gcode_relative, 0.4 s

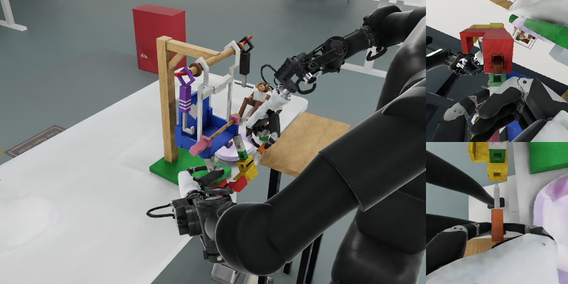R 382 -131 55, -33 51 -80, 92 -3 -40, 15, tips -3 112 202, -6 151 206, -16 119 142, -33 121 143, -50 129 144. L 411 84 107, 4 -99 15, 92 -2 -40, 20, tips 40 111 198, 44 155 201, 41 120 137, 59 124 134, 77 131 132. Camera -9 727 686, 46 -70 -55, -83 -55 1

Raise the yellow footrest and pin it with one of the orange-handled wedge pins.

T1 G91 G1 X-0.3 Y3.1 Z0.0 A0.0 B0.0 C0.0 S0.0
T2 G91 G1 X0.0 Y0.0 Z0.0 A0.0 B0.0 C0.0 S0.0
